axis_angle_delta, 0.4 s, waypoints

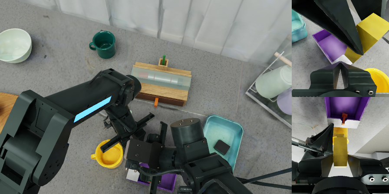R 302 50 151, -1 75 -66, -100 -4 -3, 32. L 331 49 67, -46 -46 -76, -76 64 7, 0. Camera 210 0 780, 38 9 -92, 24 -97 0

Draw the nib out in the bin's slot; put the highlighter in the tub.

right position: -0.4 -0.6 1.1; rotation: -0.83 0.50 -0.25 3.1; gripper: 0.0
left position: 0.1 0.4 -0.9; rotation: 0.72 -0.53 -0.45 1.8
